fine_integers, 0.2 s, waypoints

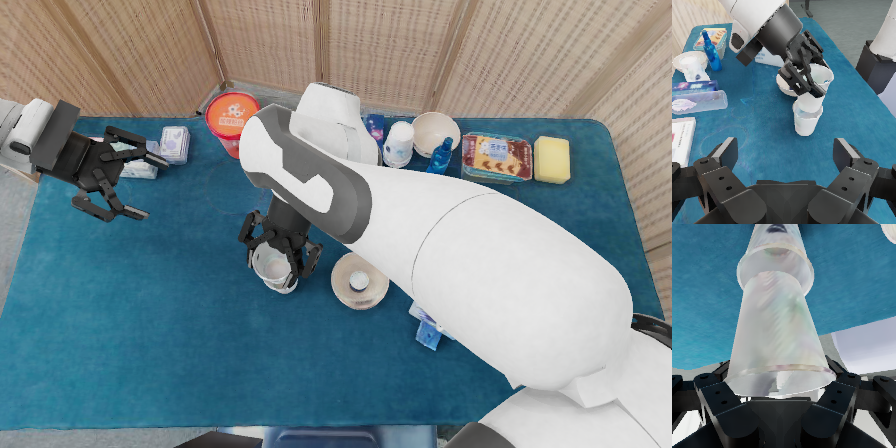R 400 152 168, -67 26 -70, -37 -93 2, 66. L 491 350 257, -5 -82 -57, -100 6 0, 85. Camera 243 21 854, 36 4 -93, 13 -99 1
39958,15175,16758,-27255,5321,11583,6551,49098,35048,25706,15823,-16894,8258,8470

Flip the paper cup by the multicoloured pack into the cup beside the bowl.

39784,14963,15180,-27430,5360,11570,6563,49079,35024,25724,15845,-16884,8253,8481
